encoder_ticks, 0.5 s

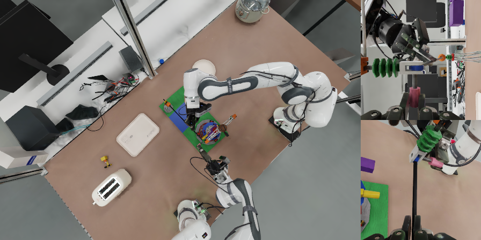R joints 23 49 30 -61 29 98 -145, 414 103 278, -61 49 -63, 12 84 53, 6. L joints -8 -29 -75 -158 91 121 -63, 306 156 300, 99 -12 1, 1 0 -100, 12. Camera 409 205 1181, 10 -9 -99, -68 -74 0
2306,2600,2389,1355,2374,3165,398,6,1959,1720,1198,256,3087,3428,1334,12

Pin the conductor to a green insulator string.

2305,2599,2390,1354,2373,3165,399,0,1963,1751,1191,266,3088,3403,1338,0
